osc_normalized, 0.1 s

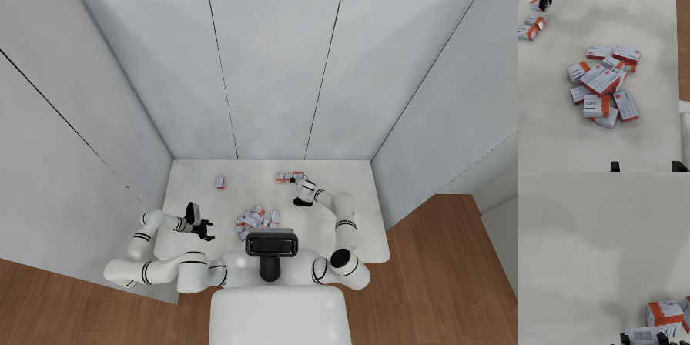R 559 -174 62, 59 1 -81, 10 99 8, 32. L 240 267 160, 11 -53 -84, -98 -21 0, 59. Camera -159 16 1396, 50 2 -87, -1 -100 -2

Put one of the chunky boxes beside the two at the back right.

[0.015, -0.011, -0.011, -0.022, -0.028, 0.022, 0.29, 0.000, 0.000, 0.000, 0.000, 0.000, 0.000, -1.00]
